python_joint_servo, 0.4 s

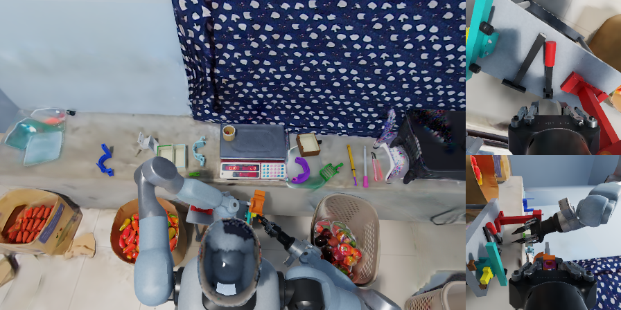R joints -71 35 -11 94 -63 16 51, 346 -111 73, 59 79 14, -2 -15 99, 22. L joints -39 -78 106 -104 11 37 51, 457 80 -22, 44 17 -88, -38 92 -1, 36. Camera -88 -12 1334, 52 2 -85, 4 -100 0
right.servo_j([-1.238, 0.610, -0.189, 1.648, -1.098, 0.287, 0.892])
right.gripper.move(0.022)
left.servo_j([-0.676, -1.361, 1.852, -1.809, 0.189, 0.647, 0.895])
left.gripper.move(0.036)

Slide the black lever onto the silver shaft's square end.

right.gripper.move(0.000)
left.servo_j([-0.660, -1.347, 1.837, -1.813, 0.218, 0.650, 0.918])
left.gripper.move(0.037)
